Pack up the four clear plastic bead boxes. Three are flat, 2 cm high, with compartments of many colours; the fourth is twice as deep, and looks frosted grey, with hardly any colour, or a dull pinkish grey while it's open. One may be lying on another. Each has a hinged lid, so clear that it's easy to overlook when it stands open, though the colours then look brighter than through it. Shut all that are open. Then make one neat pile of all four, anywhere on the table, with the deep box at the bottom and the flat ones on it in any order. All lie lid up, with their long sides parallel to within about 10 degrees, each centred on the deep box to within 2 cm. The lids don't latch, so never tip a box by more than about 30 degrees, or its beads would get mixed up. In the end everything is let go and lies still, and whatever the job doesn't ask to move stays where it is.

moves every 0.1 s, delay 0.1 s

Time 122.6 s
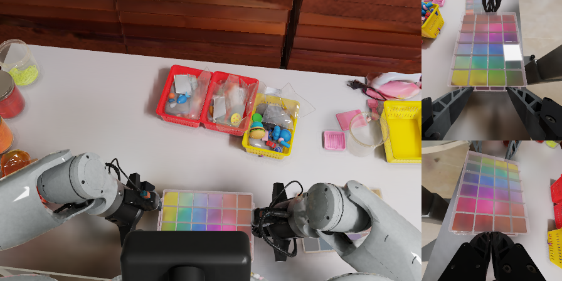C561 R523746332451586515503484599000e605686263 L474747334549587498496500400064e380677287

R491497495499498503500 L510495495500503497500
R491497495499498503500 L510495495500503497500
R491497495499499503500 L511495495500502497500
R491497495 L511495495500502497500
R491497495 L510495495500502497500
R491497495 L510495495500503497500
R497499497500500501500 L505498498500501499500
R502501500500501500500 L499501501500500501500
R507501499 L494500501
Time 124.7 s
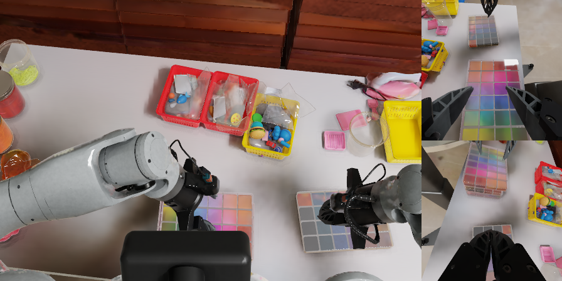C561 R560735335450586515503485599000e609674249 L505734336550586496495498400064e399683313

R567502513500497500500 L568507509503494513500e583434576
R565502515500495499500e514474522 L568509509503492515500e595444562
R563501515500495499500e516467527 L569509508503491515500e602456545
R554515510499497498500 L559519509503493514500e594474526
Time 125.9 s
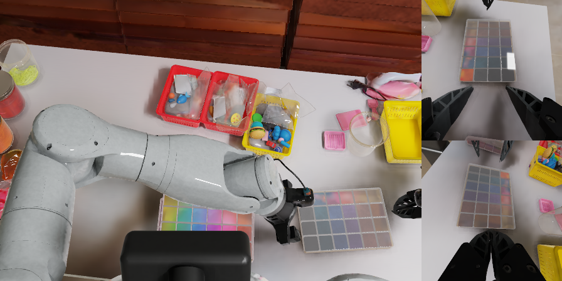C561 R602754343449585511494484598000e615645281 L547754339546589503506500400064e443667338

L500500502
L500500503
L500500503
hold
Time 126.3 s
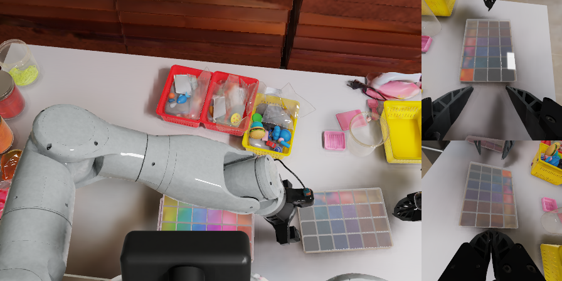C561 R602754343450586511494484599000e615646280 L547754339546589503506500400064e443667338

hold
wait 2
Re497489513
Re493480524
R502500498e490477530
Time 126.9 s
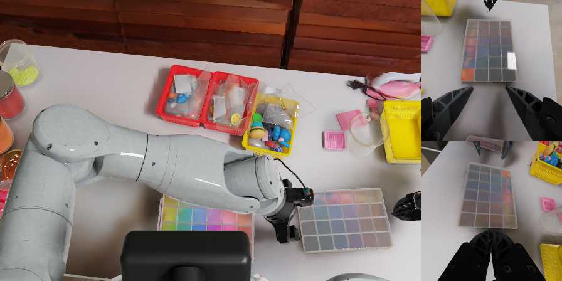C561 R602754343449585512495484599000e614644282 L547754339546589503506500400064e443666338

R502500498e488479531
R502500497e485480534
R503499499e483481535
R503499500
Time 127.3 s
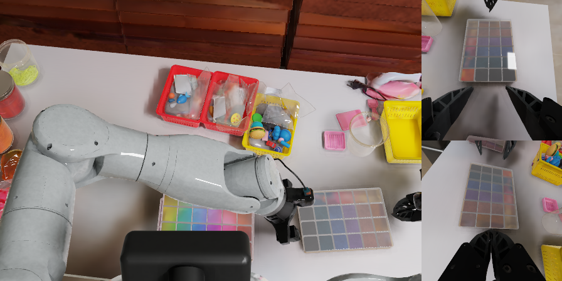C561 R602754342449586510494484599000e611637291 L547754339546589503506500400064e443666338

R503499500
R501498502
R500498503
R500499502
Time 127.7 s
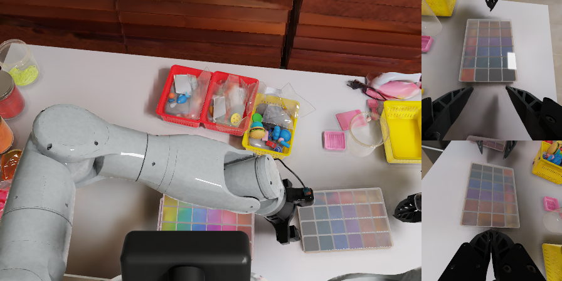C561 R603754342450586510494484599000e609635295 L547754339546589503506500400064e443666338

hold
hold
hold
hold
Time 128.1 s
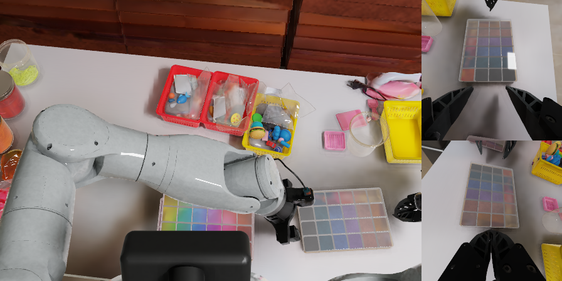C561 R602754342450586511494484599000e608634296 L547754339546589503506500400064e443666338

hold
hold
R502508501 L502506502
R505516502 L504513504
R503519500 L503517501
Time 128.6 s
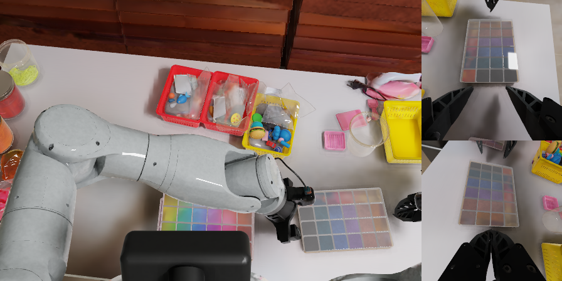C561 R603756343450586511494484599000e608636297 L548755340546589504506501400064e444667338

R501518498e504518498 L500517499
R497513498e505514494 L502513498
R495509499 L504510498
R491504500 L508505498
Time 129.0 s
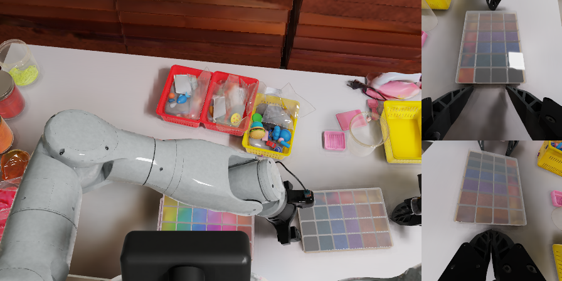C561 R603762343450586511494484599000e609641297 L549761341546589504506501400064e447669337

R489501499 L509502499
R489499500500500502500 L509499498499501499500
R491498499500500503500e504504492 L509497498499501497500
R492498499500500503500e505505491 L508496498499500497500
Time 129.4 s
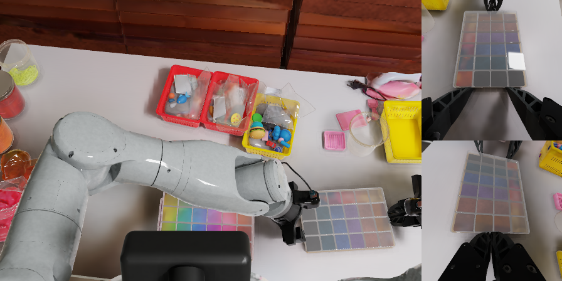C561 R600763342450586510494485599000e609641297 L551762341546589503505501400064e449670337

R490497501501499503500 L508495497
R490492501500499503500 L508490498
R490488501500499503500 L508485499
R491482501 L508478499500501497500
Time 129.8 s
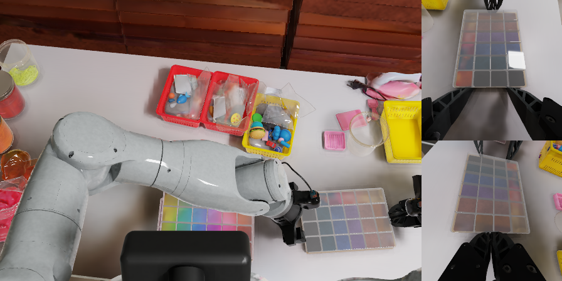C561 R601761342449586510494485599000e611642294 L551761340546589503506500400064e449670337

R490478501e507493477 L508474499500501497500
R490475503502499503500e507493476 L508472499500500497500
R489474505502500503500 L507472500501500497500
R490483504502499503500 L507480500500500497500
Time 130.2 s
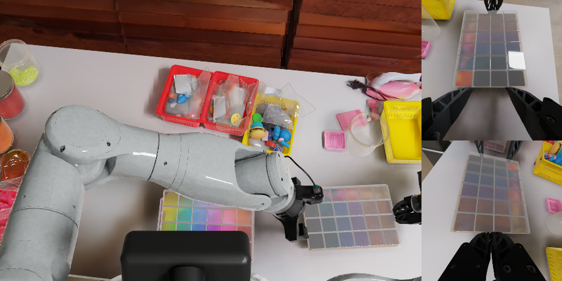C561 R601754341449586509494486599000e612639288 L551753340546589502505500400064e448667338

R490492503502499503500 L508489500500500497500
R490497501 L507494498
R490497501 L507494498
R490498501 L507494498
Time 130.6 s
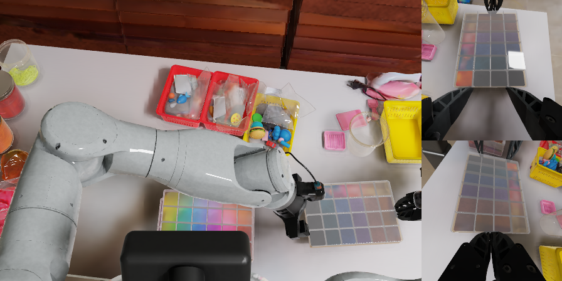C561 R601752342449585510495485599000e612637286 L551751341546589503505501400064e447665339

R490498501 L507495498
R490498501 L507495498
R490497501 L507494498
R490497501 L507494498
R490498501 L507495498
R490498501 L507495498
R490498501 L507495498
R490497501 L507495498
R484488499500500503500 L502485498500502496500
R477479497500502503500 L496475499500503494500
R467467497501503502500 L486464501500505493500
R459461495501504502500 L478459501500506492500
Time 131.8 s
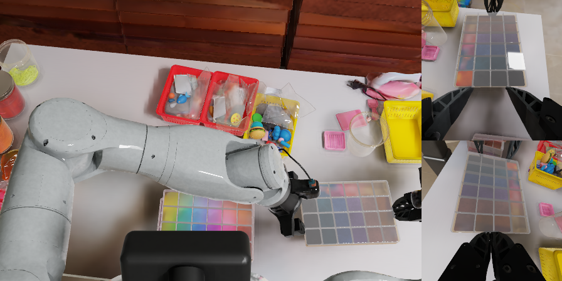C561 R597747340449585511498486599000e611632285 L548746341548588501502500400064e441662339

R449465492500504503500 L467464499500507492500
R441473490500504503500 L460471496500507493500
R434484489499503503500 L453484493500505495500
R432491490499502503500 L451491492500504497500
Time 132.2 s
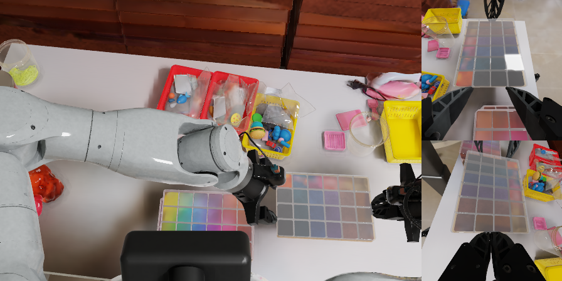C561 R581737338451586515506486599000e606616284 L531735342554584498494501400064e422653336

R430495490499500504500 L449496491499503498500e449498475
R430495492500498504500 L449496491499502498500e449501470
R431495492500497504500 L450497488
R431495493499496504500 L450498487499500499500
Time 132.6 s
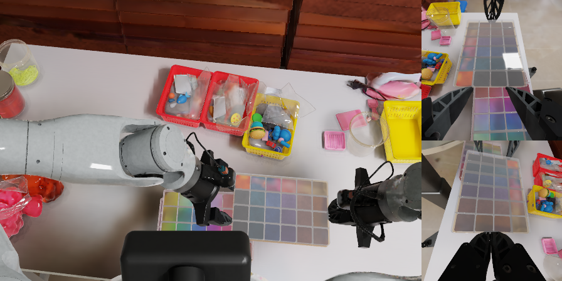C561 R558736335451586515508488599000e604614285 L509735340554584496492501400064e402651326

R431495493499496504500 L449498487
R431495493500496504500 L449497486499499499500e459501452
R436496493500496504500 L455497486e465504452
R442496494499496504500 L461497486499499499500
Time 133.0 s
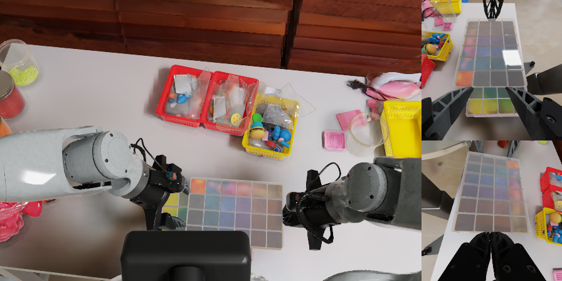C561 R535736334451586512506489599000e605620292 L486735338553585498494501400064e385649310

R457500494499497503500 L475500489
R468503495500497503500 L487504490
R480507495500498503500 L499507491499502497500
R486508497500498503500 L505509493499501497500
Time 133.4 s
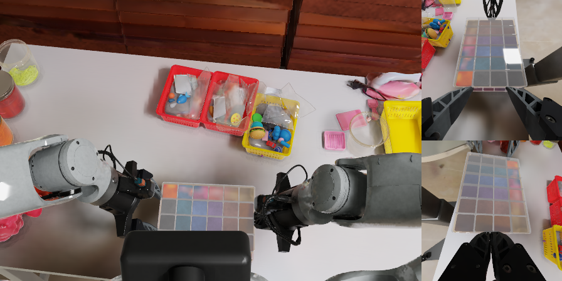C561 R523739333450586511505490599000e603625301 L474738336552586499496501400064e379649299

R489503498500498503500 L508504494499502497500
R489496498501498503500 L508499495499502497500
R490494498501499503500 L508496495499502497500
R490494497500499503500 L509496494499502497500
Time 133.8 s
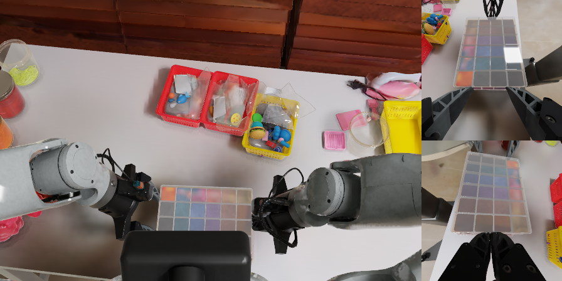C561 R522742333450586511504490599000e602626304 L473740336552586498496500400064e379650299

R491494497500499503500 L509496494499502497500
R491494497500498503500 L509496494500502497500
R490494497500498503500 L509495494500502497500
R490494497500498503500 L509495494499502497500
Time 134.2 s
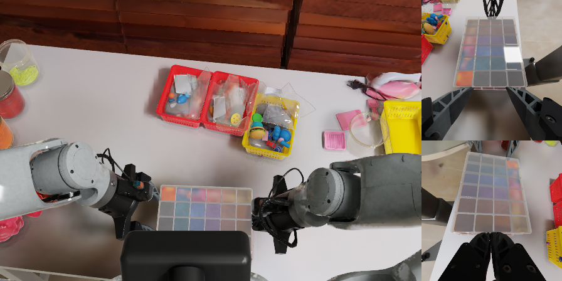C561 R522742333450586511504490599000e602626304 L473741336552586498496500400064e379650299

R490494497500499503500 L509495494499502497500
R490494497500499503500 L509495494499502497500
R490494497500498503500 L509495494500502497500
R490494497501498503500 L509495494500502497500
R490494497501498503500 L509495494500502497500
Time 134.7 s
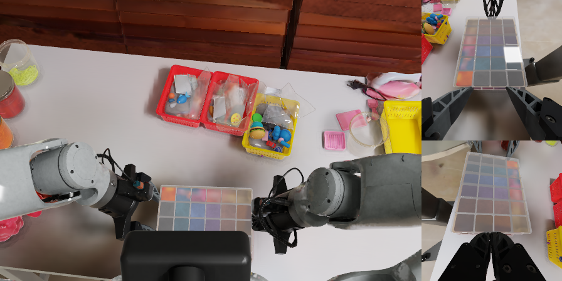C561 R522742333450586511504490599000e602626304 L473741336552586498496500400064e379650299

R496497499500499501500 L503498497500501499500
R502500501500500499500 L497501499500500501500
R507500500 L492500499
R512499500 L488500499
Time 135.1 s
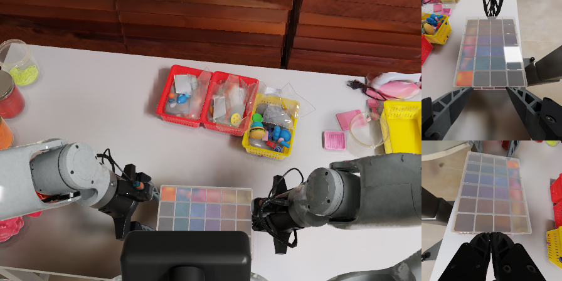C561 R523742333451586511504490599000e602626304 L472740336551586498496501400064e378650298

R515490501500501501514 L485492500
R517482503500501501506 L483484500
R525475508500500500540 L475477506500500499509
R534473511499500500540 L467474510500500499509
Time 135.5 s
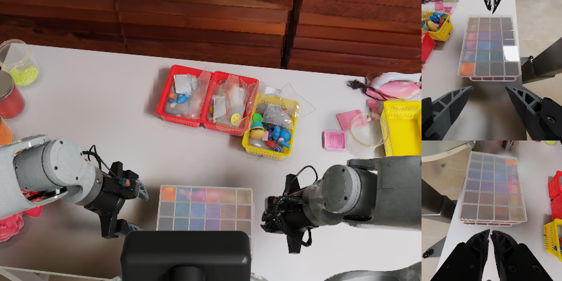C561 R529738332450586509504492600012e604623297 L466737336551586497495500400065e376649292

R533476515500501500540 L467478514501499500512
R528481514500502500540 L474482512501499500507
R515489509500501500528 L486490506
R506496505501500499514 L495497503
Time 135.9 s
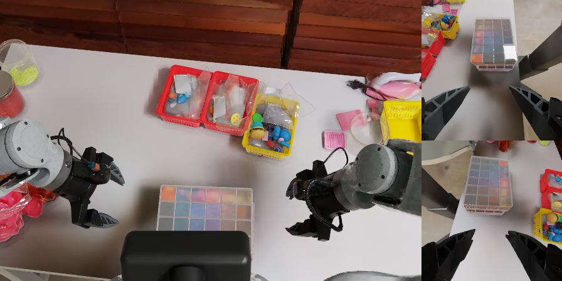C561 R541730335450586507504494600070e605617287 L455729340551586498495500400078e373649283

hold
hold
hold
hold
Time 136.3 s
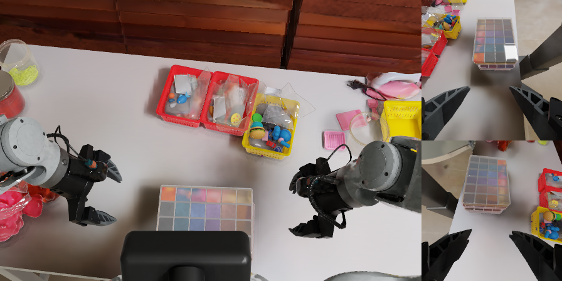C561 R541730336450587507504494600077e605616287 L454728340551586498496500400078e373649282

hold
hold
hold
hold
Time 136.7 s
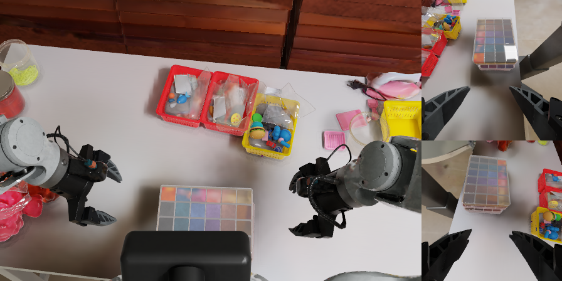C561 R541729336450587507504494600077e605616286 L454728340551586498496500400078e373649282

hold
hold
hold
hold
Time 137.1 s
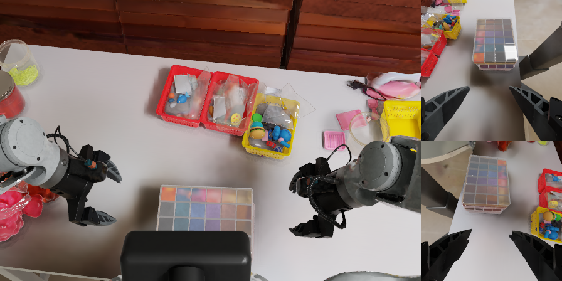C561 R541729336451587507504494600077e605616286 L454728340551586498496500400078e373649282

hold
hold
